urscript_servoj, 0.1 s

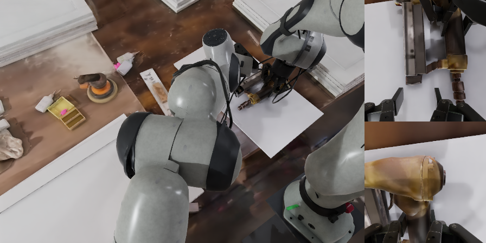R joints -19 14 -8 -145 29 151 37, 395 -471 35, 2 21 -98, -100 2 -2, 36. L joints -47 51 -5 -82 -18 146 56, 466 -354 54, -3 -35 -93, -100 5 1, 52. Camera 17 175 962, 42 -27 -87, -55 -84 0
servoj([-0.3320, 0.2411, -0.1385, -2.5280, 0.5101, 2.6286, 0.6533]) # right
rq_move(150) # right
servoj([-0.8287, 0.8868, -0.0953, -1.4290, -0.3063, 2.5451, 0.9783]) # left
rq_move(105) # left

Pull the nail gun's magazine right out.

servoj([-0.3249, 0.2632, -0.1405, -2.5234, 0.5000, 2.6354, 0.6703]) # right
rq_move(255) # right
servoj([-0.8392, 0.9447, -0.0944, -1.3747, -0.3030, 2.5738, 0.9724]) # left
rq_move(104) # left
